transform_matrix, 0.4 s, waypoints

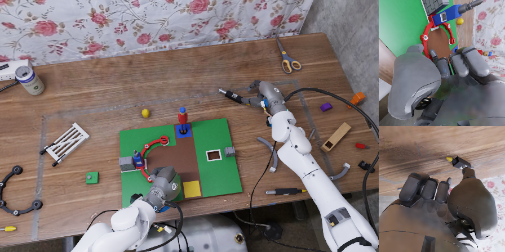R 698 -292 52, 34 38 -86, -76 65 -1, 39, tips -70 -141 226, -67 -191 229, -24 -140 128, -9 -151 127, 10 -155 115. L 410 95 60, 53 46 -71, 67 -74 2, 22, tips -65 157 207, -64 187 207, -31 151 116, -11 156 108, 6 158 101. Camera 112 38 1037, 45 -8 -89, -17 -98 0
right matrix: -0.559 -0.756 0.340 0.698 -0.655 0.654 0.379 -0.292 -0.509 -0.011 -0.861 0.052; gripper: 0.039; thumb: -0.070 -0.141 0.226; index: -0.067 -0.191 0.229; middle: -0.024 -0.140 0.128; ring: -0.009 -0.151 0.127; little: 0.010 -0.155 0.115
left matrix: 0.519 0.668 0.533 0.410 0.483 -0.744 0.461 0.095 0.705 0.018 -0.709 0.060; gripper: 0.022; thumb: -0.065 0.157 0.207; index: -0.064 0.187 0.207; middle: -0.031 0.151 0.116; ring: -0.011 0.156 0.108; little: 0.006 0.158 0.101

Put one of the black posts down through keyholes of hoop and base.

right matrix: -0.561 -0.755 0.338 0.708 -0.654 0.655 0.379 -0.274 -0.508 -0.009 -0.861 0.008; gripper: 0.038; thumb: -0.071 -0.140 0.226
left matrix: 0.518 0.668 0.534 0.410 0.483 -0.744 0.462 0.095 0.706 0.018 -0.708 0.060; gripper: 0.024
